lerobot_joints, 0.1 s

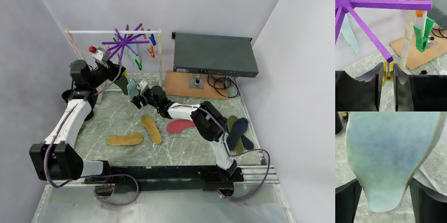R joints 46 125 83 34 -13 -9, 413 167 148, 52 84 -15, 86 -50 12, 68. L joints 0 78 67 10 36 0, 431 205 350, 81 -59 -1, -59 -81 2, 13. Camera -123 6 856, 52 -3 -85, -2 -100 2
{"right_j1.pos": 46.1, "right_j2.pos": 125.4, "right_j3.pos": 82.7, "right_j4.pos": 34.0, "right_j5.pos": -12.5, "right_j6.pos": -8.6, "right_grip.pos": 80, "left_j1.pos": -0.1, "left_j2.pos": 78.4, "left_j3.pos": 66.6, "left_j4.pos": 10.4, "left_j5.pos": 35.9, "left_j6.pos": 0.0, "left_grip.pos": 16}

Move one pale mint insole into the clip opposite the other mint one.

{"right_j1.pos": 46.7, "right_j2.pos": 125.7, "right_j3.pos": 83.3, "right_j4.pos": 34.4, "right_j5.pos": -11.6, "right_j6.pos": -8.3, "right_grip.pos": 32, "left_j1.pos": -3.7, "left_j2.pos": 76.2, "left_j3.pos": 64.2, "left_j4.pos": 10.7, "left_j5.pos": 26.5, "left_j6.pos": -0.2, "left_grip.pos": 0}
